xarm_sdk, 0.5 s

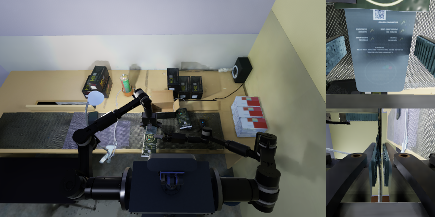R 383 93 136, 9 100 -1, 0 -1 -100, 6. L 440 127 139, 0 -1 -100, 6 100 -1, 82. Camera -106 18 1300, 53 2 -85, 1 -100 -2
right.set_servo_cartesian([383.4, 93.1, 136.2, -90.7, 0.1, -5.2])
right.set_gripper_position(62)
left.set_servo_cartesian([439.7, 127.0, 139.0, -179.6, -0.1, 176.6])
left.set_gripper_position(824)

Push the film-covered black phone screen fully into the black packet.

right.set_servo_cartesian([383.6, 93.1, 136.0, -90.8, 0.1, -5.2])
right.set_gripper_position(46)
left.set_servo_cartesian([447.5, 126.6, 155.9, -179.5, -0.1, 176.7])
left.set_gripper_position(850)
